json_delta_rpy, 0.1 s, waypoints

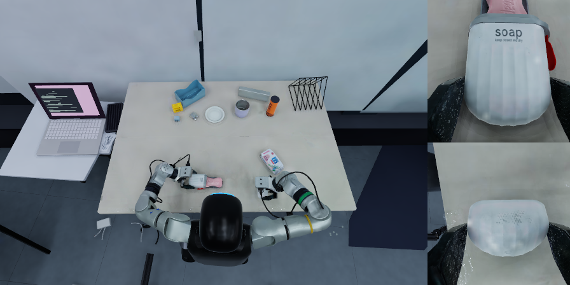R 209 -191 59, -3 36 -93, 100 -1 -4, 67. L 250 130 28, -2 -77 -63, -100 1 2, 67. Camera -85 20 1071, 46 3 -89, 6 -100 0

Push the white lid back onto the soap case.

{"right": {"position": {"x": 18.6, "y": 52.8, "z": 0.3}, "rotation": {"roll": 19.8, "pitch": -1.1, "yaw": -0.1}, "grip": 0.32}, "left": {"position": {"x": 0.0, "y": -0.7, "z": 0.5}, "rotation": {"roll": 0.6, "pitch": -0.1, "yaw": -0.3}, "grip": 0.32}}
